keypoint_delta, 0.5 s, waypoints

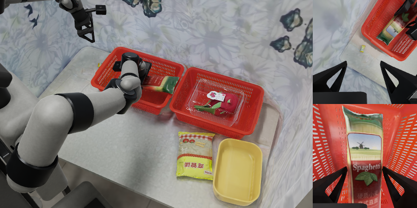R -66 1030 921, 3 98 20, 31 -20 93, 90. L -277 898 1085, 31 95 1, 19 -5 -98, 89. Camera 1101, 0 79 61, 100 0 0

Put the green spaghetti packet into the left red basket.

R499513486518504534504479522 L500500500500500500500500500
